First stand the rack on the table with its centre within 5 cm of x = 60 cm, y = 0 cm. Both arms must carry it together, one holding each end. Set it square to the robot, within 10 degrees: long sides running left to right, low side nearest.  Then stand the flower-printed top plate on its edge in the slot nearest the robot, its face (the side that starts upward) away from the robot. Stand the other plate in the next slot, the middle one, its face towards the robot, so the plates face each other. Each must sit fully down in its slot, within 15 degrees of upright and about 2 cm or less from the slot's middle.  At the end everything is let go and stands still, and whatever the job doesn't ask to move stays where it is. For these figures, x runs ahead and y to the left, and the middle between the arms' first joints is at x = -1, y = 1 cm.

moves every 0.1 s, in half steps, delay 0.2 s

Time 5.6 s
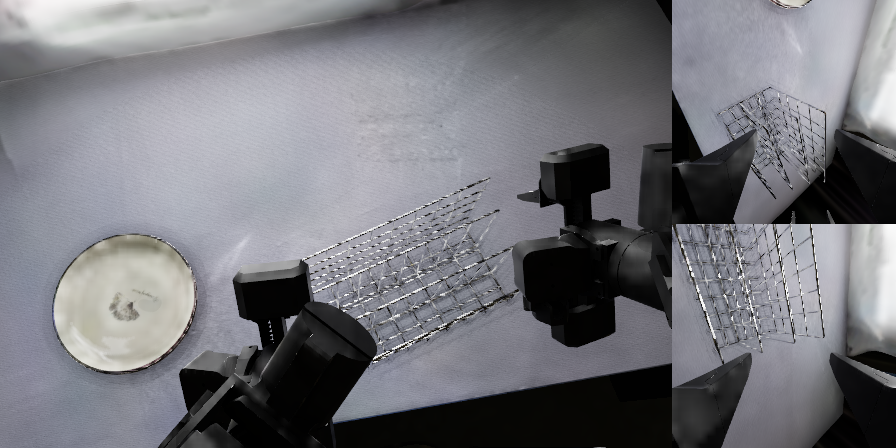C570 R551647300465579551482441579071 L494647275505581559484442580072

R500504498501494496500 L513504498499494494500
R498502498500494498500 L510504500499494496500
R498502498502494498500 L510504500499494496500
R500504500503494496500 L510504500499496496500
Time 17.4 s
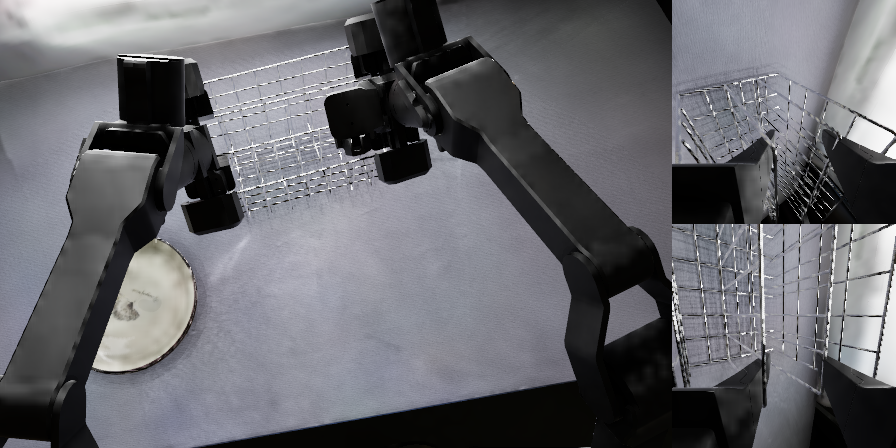C570 R509657349468579552476440577037 L464659336512579561475443578039

R482500519500504502490 L481502523500504500490
R482500519 L481502523
R483498521 L481502523
R483496521 L481498525
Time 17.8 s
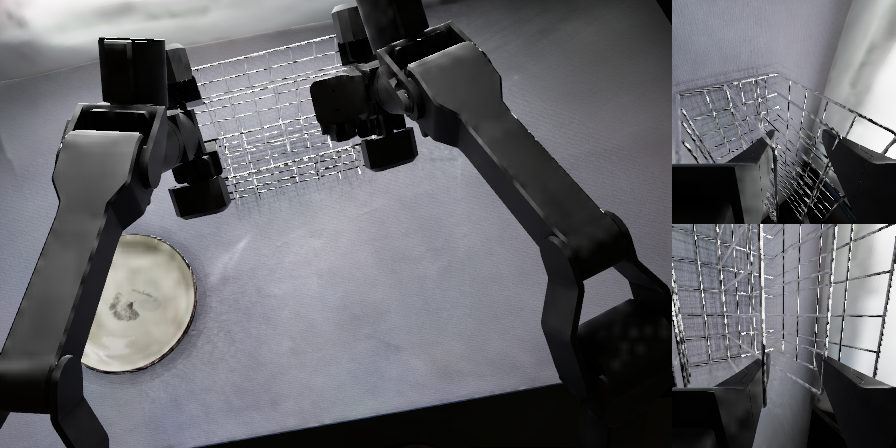C570 R505657353469579553477440577037 L460659340513579561476443579039

R483498521500502500490 L481502525500502502490
R487498516 L484502519
R487502514500502500490 L486506520
R484506517 L486510520500504500490
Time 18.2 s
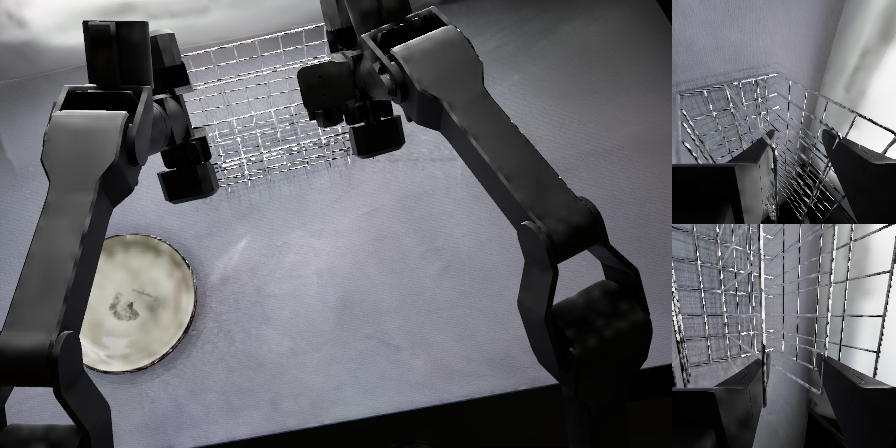C570 R502657357470579553478440577037 L457659345514579560477443579039

R484508519500504500490 L481512523
R489508512 L485510515
R489508512 L489512514
R489514514 L489518516
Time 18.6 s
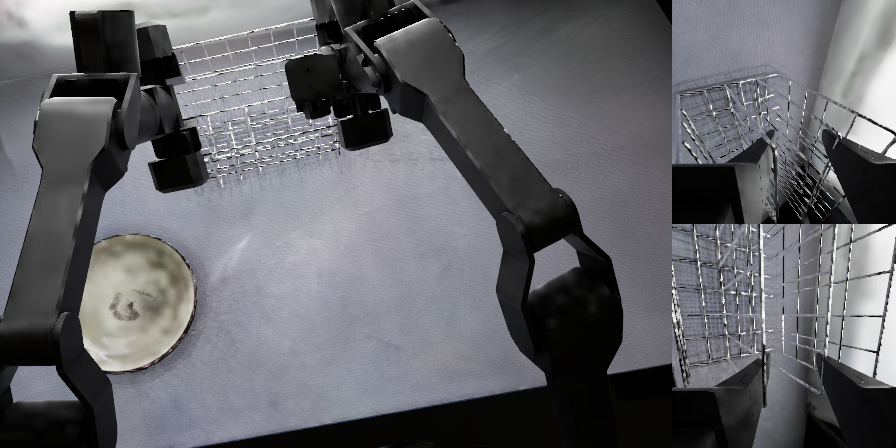C570 R499659360471579554479440577037 L454661349515579560478444579039

R494510509 L492516511
R497510504 L495514505
R498508502 L497512504
R498508502 L497512504
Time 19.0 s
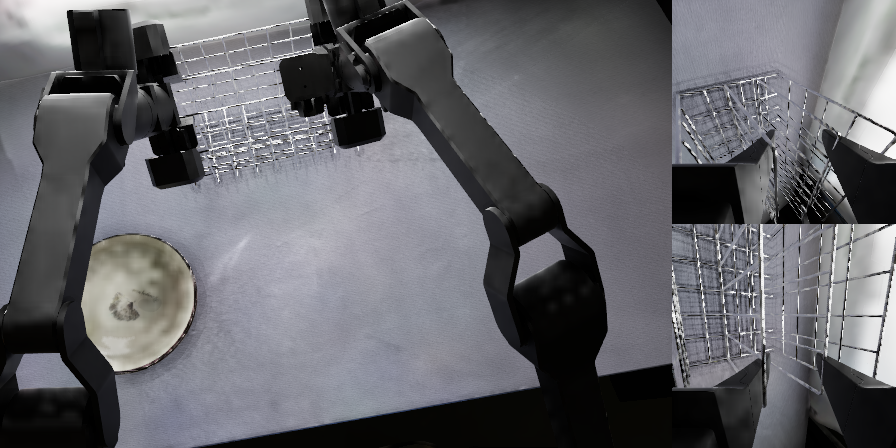C570 R498661362471579554479440577037 L453663351515579560478444579039

R500508502 L498512502
R498504500 L498506500
L498504500
R500500498500500502528 L500504500500502500527
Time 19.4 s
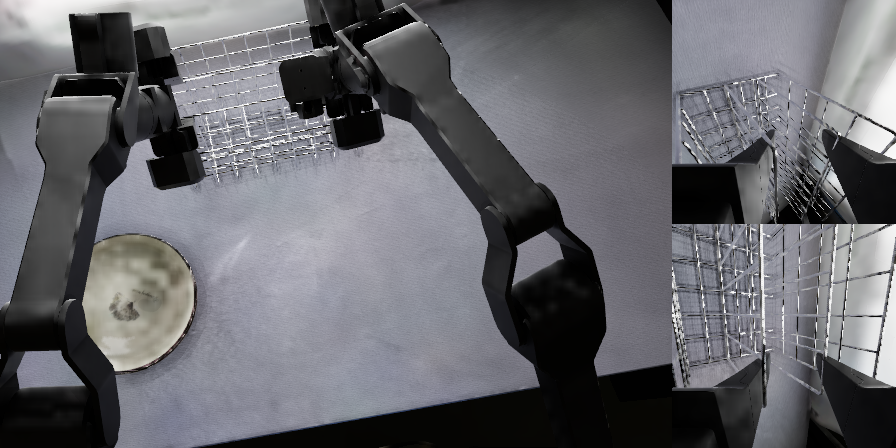C570 R497663362471579554479440577037 L453665351515579560478444579039

R502500498500502502528 L498504500500502500527
R500500500498500502527 L498502500500500502526
R500502500498502502507 L500508498498498500507
hold
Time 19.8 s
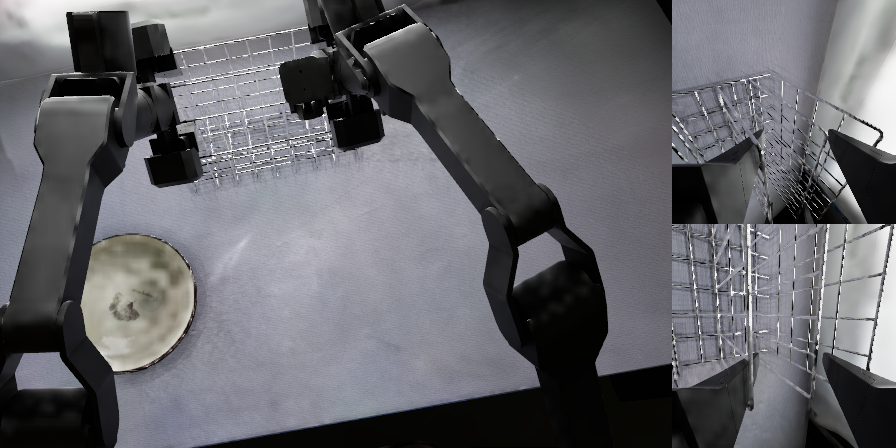C570 R497662362471579554479440577067 L453665351515578560480443579067

hold
hold
hold
R501492496 L499492496
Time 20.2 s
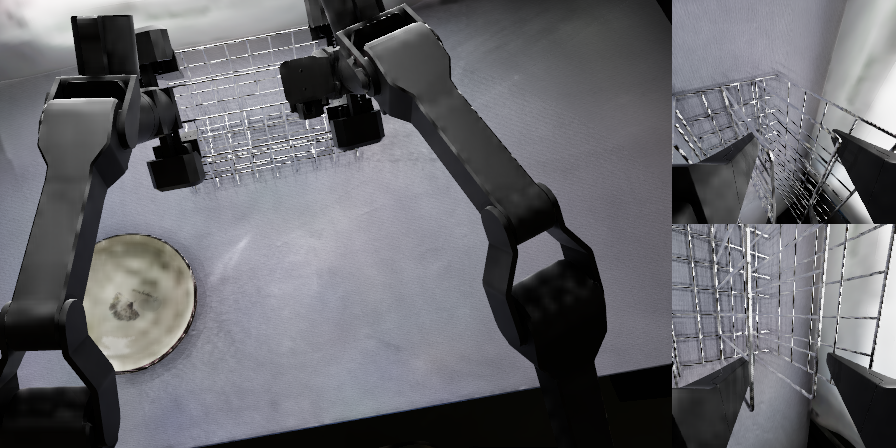C570 R498663362471579553479440578065 L453666351515579560479443580066

R504488493 L498488491
R504484489 L497482487
R509482486 L495480483
R509480484 L496478481
R506486489 L495484487
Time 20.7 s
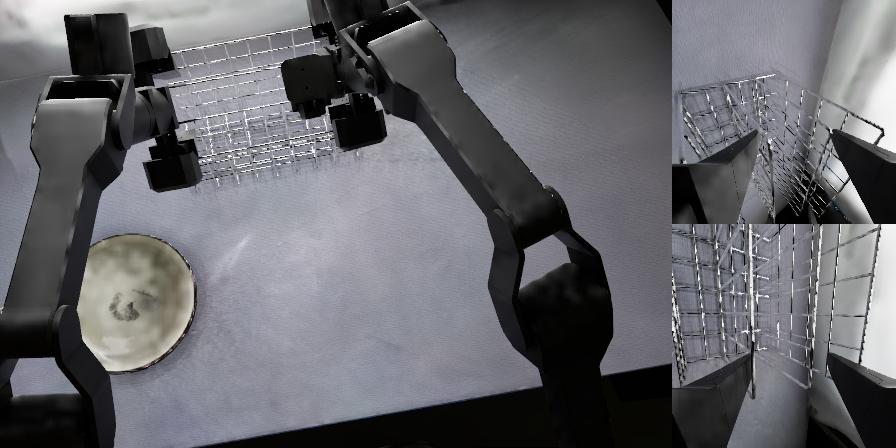C570 R499660360471579554480440578065 L452662349515578560479443579066

R507486487 L497486485
R508484483 L496484481
R508480481 L497482477
R505482485502498500500 L496486481
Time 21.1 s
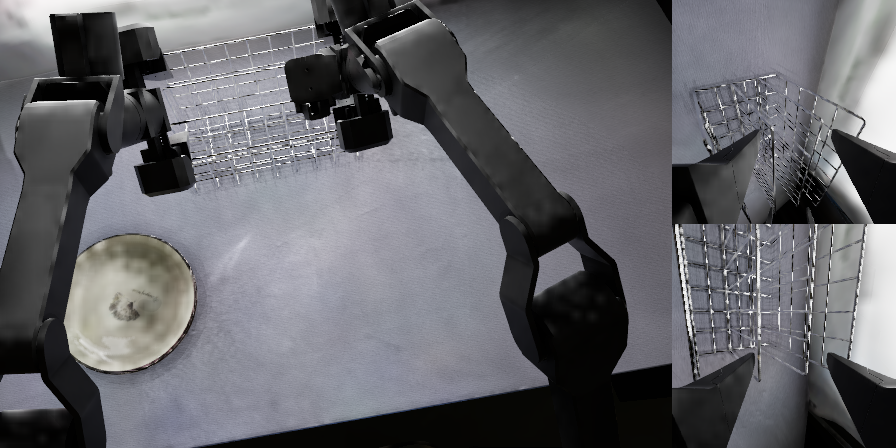C570 R500656357471579554480440578065 L451658345515578560479443579066

R502488482504498503500 L496494479498500502495
R497494477505500503500 L495498474500500502495
R493496474505500503500 L496500471500498502500
R493496474505500503500 L496502471
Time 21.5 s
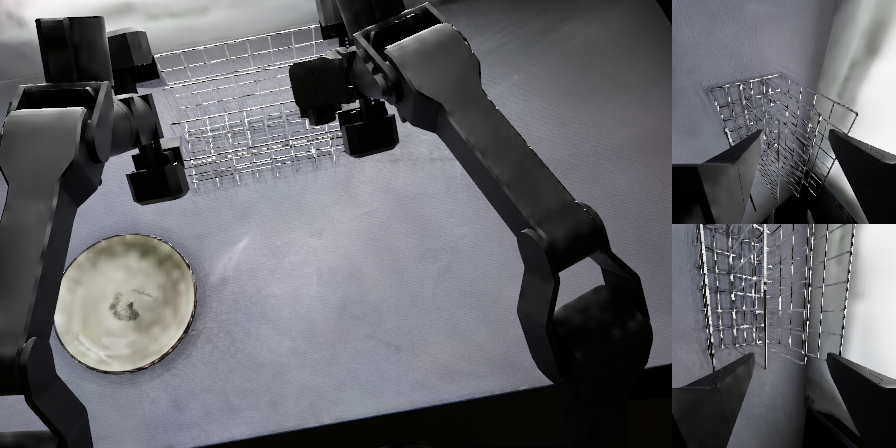C570 R500653353469578555480438576065 L451656341515579560479443580060

R491498474507498506500 L496504471499498504495
R491500474507498506500 L498508471499498504495
R489502473507500506500 L498510471
R489504473507500506500 L496510471502498502500
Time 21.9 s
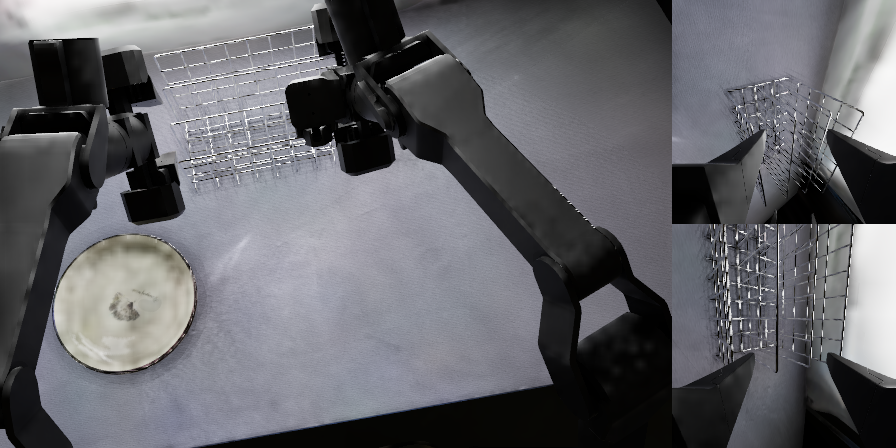C570 R499652348467574559482434573065 L450656335512579560479443580054

R489502473507500507500 L498508471
R491504474507498507500 L495508473499498504495
R489502473507498507500 L495510473499496504495
R489504475507498506500 L496510471
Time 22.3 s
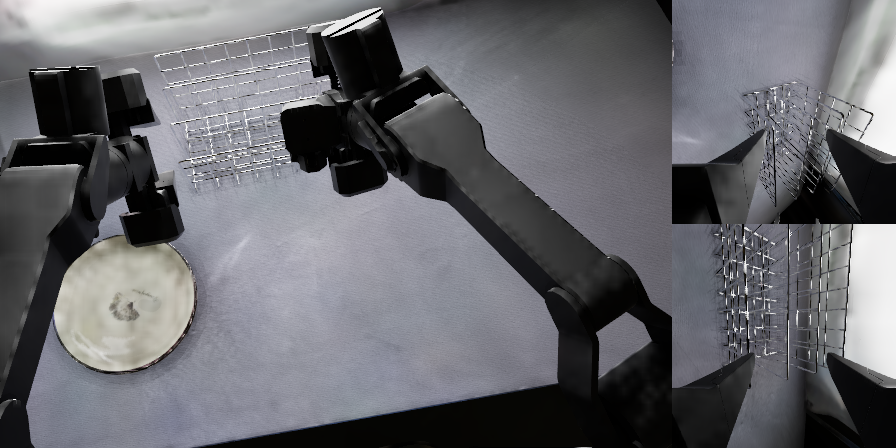C570 R497653343463569562484430570065 L449658329510579560479442579051

R491504474507500506500 L498510471
R489502473507500507500 L498508471500498502500
R493502484505500505500 L498506481
R493504484505498505504 L497506483500498502495
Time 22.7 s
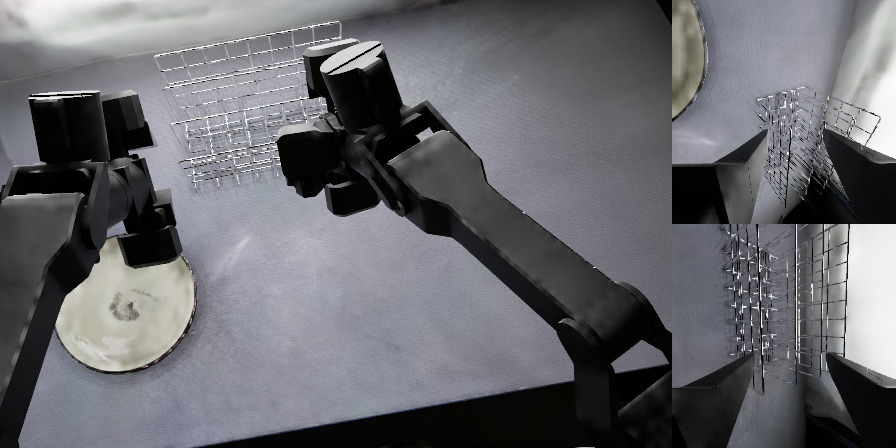C570 R495653337459564565487426566065 L449659323508579560479442579051

R492504480505498505500 L497506477502498502495
R491502476507498507500 L498508471
R490502471507498507500 L498508471500498502500
R489504473507498507500 L495510473
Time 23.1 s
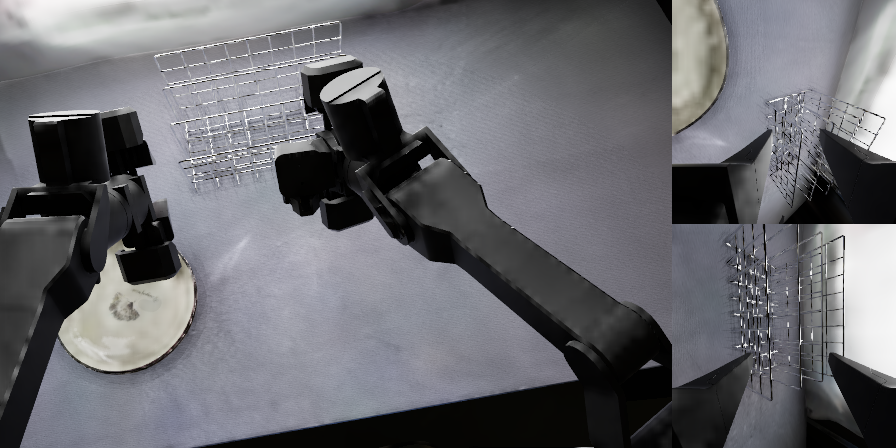C570 R493653333456560566489423563069 L448660319506579561479441578046

R493502484 L497506483
R493502484503498505500 L498508481500498502495
R492500478505498507500 L497506477501498504495
R489502473507498507500 L498510471
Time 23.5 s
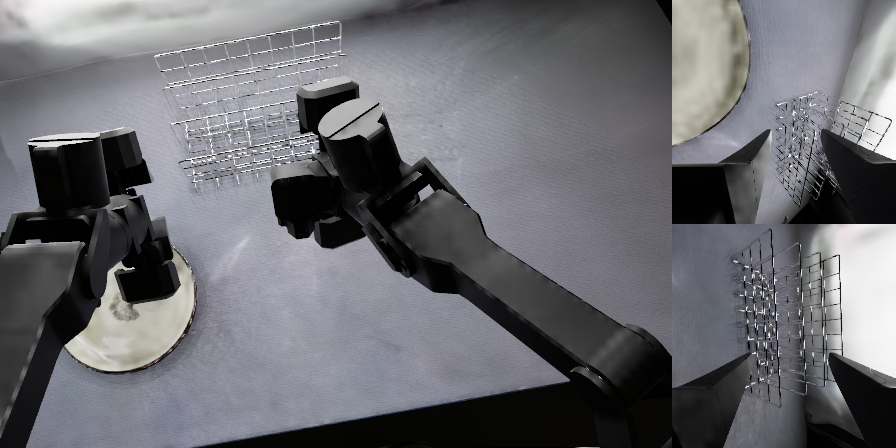C570 R491653329453556568492420560069 L448662314505579561479441578041

R489504473507498507500 L495508473500498502500
R491502476506498509500 L496510471500496502500
R495502485503498505500 L497506483
R493500484503498505500 L497506483500498502495
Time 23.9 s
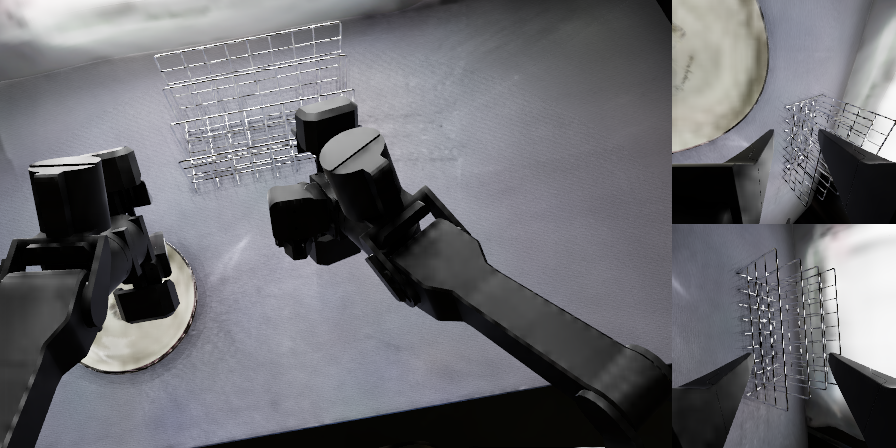C570 R489654324449550570495417556069 L447663309502579561479441578041

R490500478505498507500 L499506477500500502495
R489504473504498509500 L498508471500498502500
R489502473504498509500 L496508471
R489504473504498509500 L496510471502498502500
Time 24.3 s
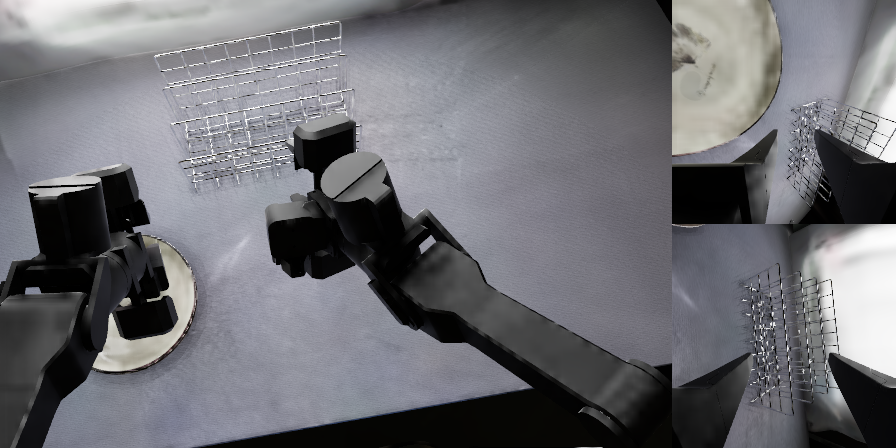C570 R487654320445546570498416554069 L447664304500579561479440578036

R495500483505498505500 L498506481
R493502482503498505505 L497506483500498502495
R494500480505498507505 L499506477500498502495
R489502473504496509500 L496508471
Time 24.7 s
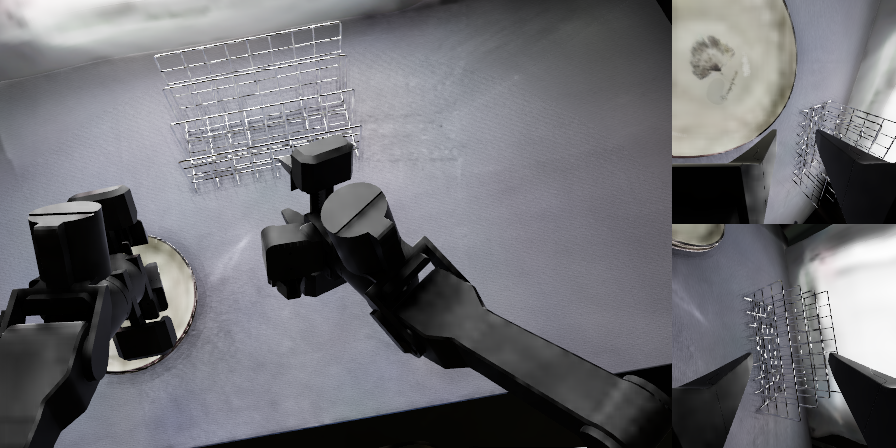C570 R486654316442541571502414551071 L446665300499579562479440577030

R490502471504496509500 L498510471499498504500
R489502473504496509500 L498510471
R493502484503498507500 L498506481
R493502484503498507500 L498506481500498502495
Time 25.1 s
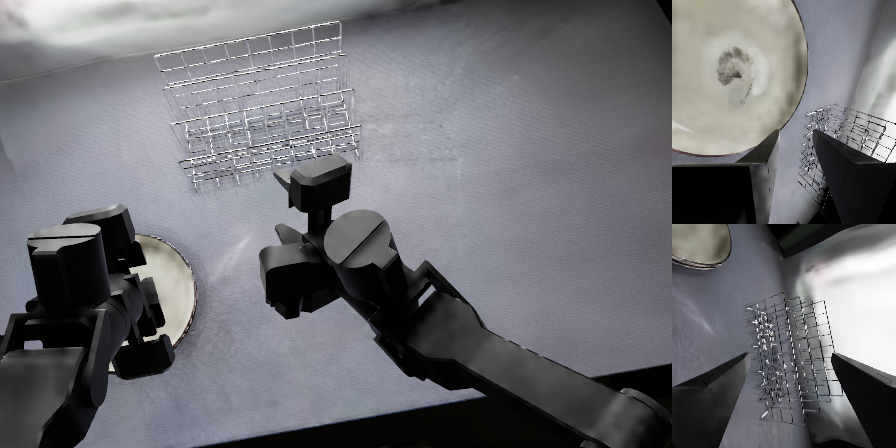C570 R484654310438535570505413549074 L445667294496579561480439577030

R492502478502496509500 L497506477502498502495
R490502471504496509500 L498510471
R490502471504496509500 L496510471500498502500
R489502473504496509500 L497508473
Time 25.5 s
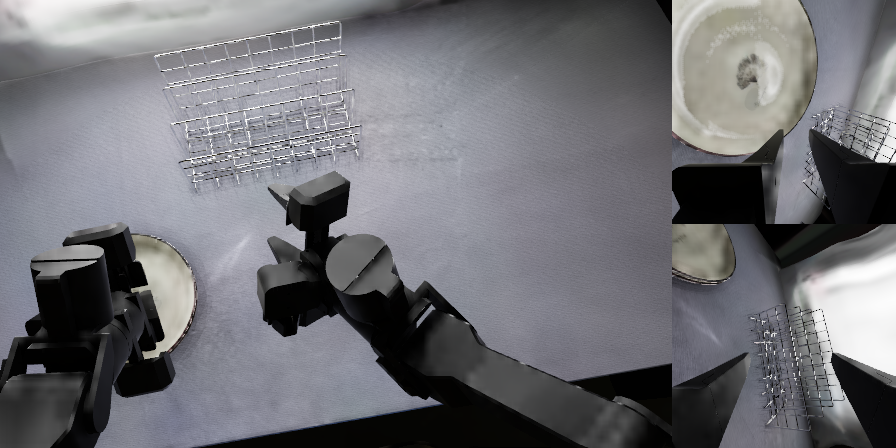C570 R482654306435530569509412547074 L445668290495579562480439576026

R495504485503498507500 L497504483
R493502484503496507500 L498506481500498502495
R492504478502496509500 L497508475502498502495
R490504471502494511500 L498510469500498502500
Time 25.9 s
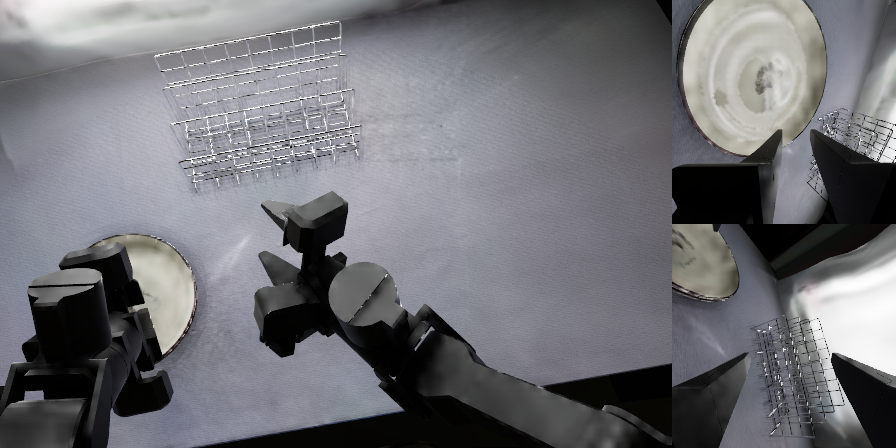C570 R481654302432525569513412545074 L444668286493579562479439576020

R490504471502496511500 L498508471499498504500
R489502473502496509500 L497508473
R493502482503498505500 L498508481
R493502482503496507500 L498506481500498502495
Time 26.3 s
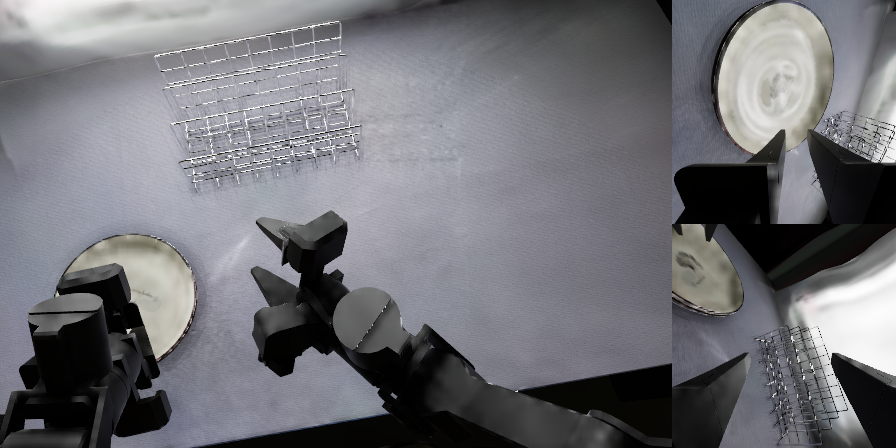C570 R478654297428518567518412544074 L444670280490578561480438576020

R492502478502494509500 L497506475502498502495
R491502474502494511500 L498510471
R491502476500496508500 L497508475500498502500
R492504478500496508500 L497506477
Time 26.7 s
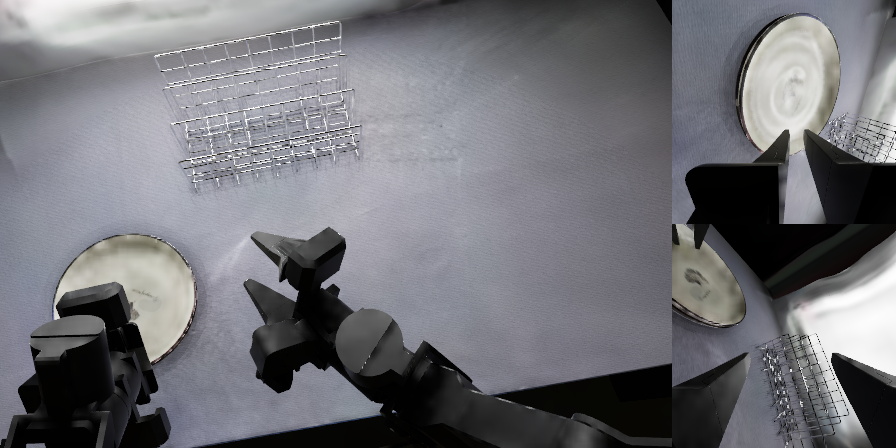C570 R477655293425513565521412543074 L443671275489578562480437575016

R493504482501496506500 L496506479
R493504482501496506505 L498508481500498502495
R495502485501498506505 L499506484500498502495
R495502485501498506500 L499506484
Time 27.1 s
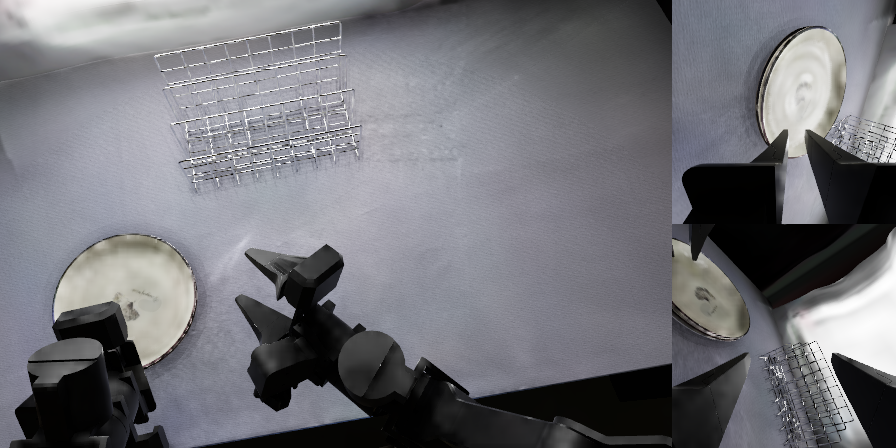C570 R475655289423509563524413543076 L443672271488578562480437575010

R496502489501498504500 L499504485
R496502489501496504500 L498504487
R496502489 L500502488500498502500
R496502489499498504500 L498504489
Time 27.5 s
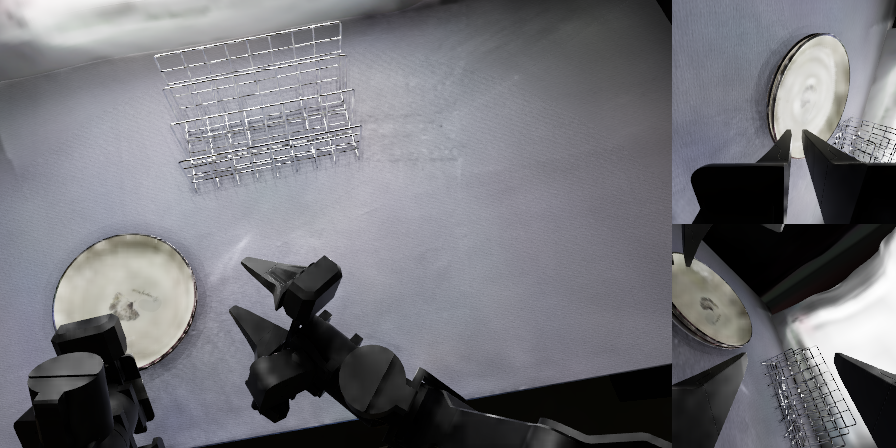C570 R475655286421506562527414542079 L442673269486578562480437575010

R496502491 L498504489
R497502493501498504500 L498504491
R497502493 L500502490
R500502492 L500502490
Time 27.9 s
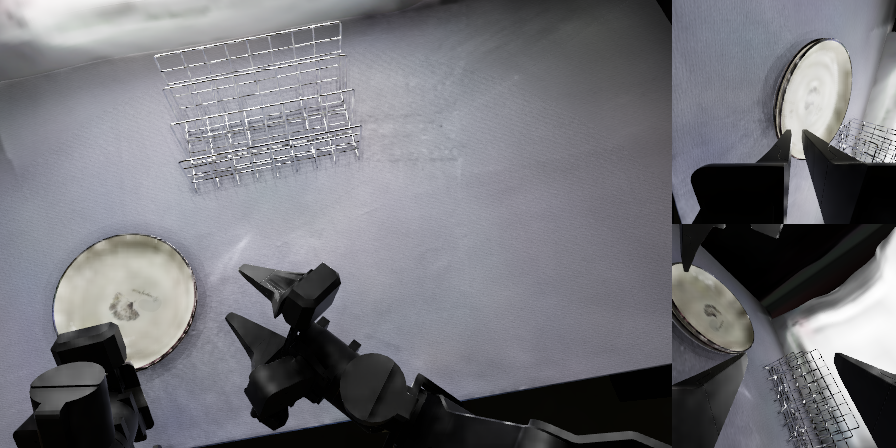C570 R474655284420504560529414543079 L442673267485578561480437575010

R499502494 L499502494
R497504493500498502500 L499502494
R497502493 L500504492502500502500
R498500491501498504500 L498504491
